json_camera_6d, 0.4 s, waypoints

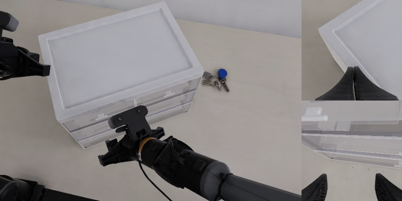R -76 97 605, -54 -4 84, 81 -33 49, 56. L -253 -91 521, 20 -20 96, 95 27 -15, 0. Camera 708, 0 -45 -89
{"right": {"position": [-0.076, 0.097, 0.605], "rotation": [-0.255, -0.944, -0.209, 0.805, -0.327, 0.495], "gripper": 0.056}, "left": {"position": [-0.253, -0.091, 0.521], "rotation": [0.227, -0.942, -0.247, 0.952, 0.268, -0.147], "gripper": 0.000}}

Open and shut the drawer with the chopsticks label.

{"right": {"position": [-0.106, 0.060, 0.563], "rotation": [-0.193, -0.963, -0.186, 0.912, -0.246, 0.328], "gripper": 0.056}, "left": {"position": [-0.253, -0.091, 0.521], "rotation": [0.227, -0.942, -0.246, 0.952, 0.268, -0.147], "gripper": 0.000}}
